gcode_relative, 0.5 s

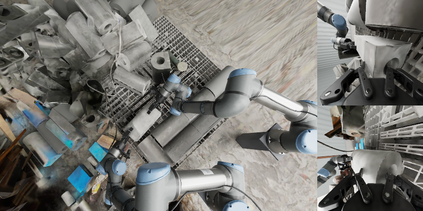R 650 249 104, -16 82 -55, 10 -54 -84, 68. L 623 440 110, 33 -82 -46, -17 43 -89, 57. Camera 458 331 1204, 17 -14 -97, -61 -79 1

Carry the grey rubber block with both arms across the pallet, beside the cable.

T1 G91 G1 X0.4 Y0.1 Z-1.9 A0.0 B0.0 C0.0 S44.2
T2 G91 G1 X0.3 Y0.0 Z-2.5 A0.0 B0.0 C0.0 S36.7
